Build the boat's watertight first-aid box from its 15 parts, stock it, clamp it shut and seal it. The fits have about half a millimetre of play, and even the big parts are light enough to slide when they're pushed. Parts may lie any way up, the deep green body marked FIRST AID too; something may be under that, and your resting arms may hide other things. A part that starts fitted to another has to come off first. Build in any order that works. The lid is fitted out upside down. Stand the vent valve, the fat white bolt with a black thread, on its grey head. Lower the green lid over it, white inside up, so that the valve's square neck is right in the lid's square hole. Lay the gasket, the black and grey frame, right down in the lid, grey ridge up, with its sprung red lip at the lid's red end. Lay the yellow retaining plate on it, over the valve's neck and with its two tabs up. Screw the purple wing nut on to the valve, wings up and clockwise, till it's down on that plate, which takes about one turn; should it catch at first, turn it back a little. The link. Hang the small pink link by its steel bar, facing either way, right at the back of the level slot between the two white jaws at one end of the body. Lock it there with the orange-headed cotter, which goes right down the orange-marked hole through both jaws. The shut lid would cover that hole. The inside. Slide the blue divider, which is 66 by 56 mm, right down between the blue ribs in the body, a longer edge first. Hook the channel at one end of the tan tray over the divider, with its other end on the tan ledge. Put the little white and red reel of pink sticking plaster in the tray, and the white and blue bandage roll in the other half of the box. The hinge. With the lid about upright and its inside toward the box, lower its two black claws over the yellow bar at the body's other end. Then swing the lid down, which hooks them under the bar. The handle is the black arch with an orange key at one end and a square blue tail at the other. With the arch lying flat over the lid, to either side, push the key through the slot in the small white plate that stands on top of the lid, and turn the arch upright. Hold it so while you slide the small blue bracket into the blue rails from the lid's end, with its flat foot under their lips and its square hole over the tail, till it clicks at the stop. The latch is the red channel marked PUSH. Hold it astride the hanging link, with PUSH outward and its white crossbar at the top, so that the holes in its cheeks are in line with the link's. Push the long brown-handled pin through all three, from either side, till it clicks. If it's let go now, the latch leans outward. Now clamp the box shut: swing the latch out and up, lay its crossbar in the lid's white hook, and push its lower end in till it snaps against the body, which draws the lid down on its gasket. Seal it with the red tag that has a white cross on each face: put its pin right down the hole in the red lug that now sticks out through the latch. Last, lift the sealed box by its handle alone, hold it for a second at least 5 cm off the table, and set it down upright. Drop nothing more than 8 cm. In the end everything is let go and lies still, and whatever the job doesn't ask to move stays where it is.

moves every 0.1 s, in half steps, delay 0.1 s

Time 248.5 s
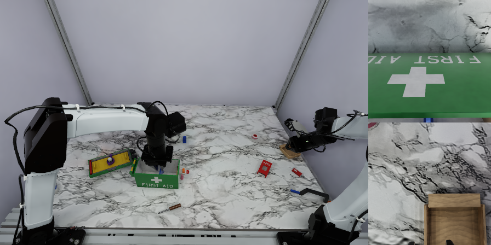C541 R622655385487586550595497530023 L480647351501600500600499493017

R490536515
R491532514
R491534514
R489536510
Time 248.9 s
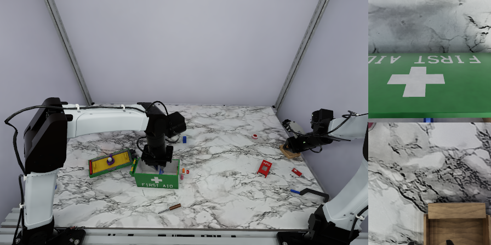C541 R622658387486585550595497531023 L480647351501600500600499493017

R489536508493500501500
R489536508493500501500
R489534508493500501500
R492526507
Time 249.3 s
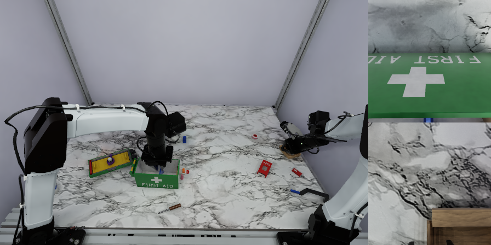C541 R621662388485586549595498531023 L480647351501600500600499493017

R494518508
R497514507
R497514505
R496514505
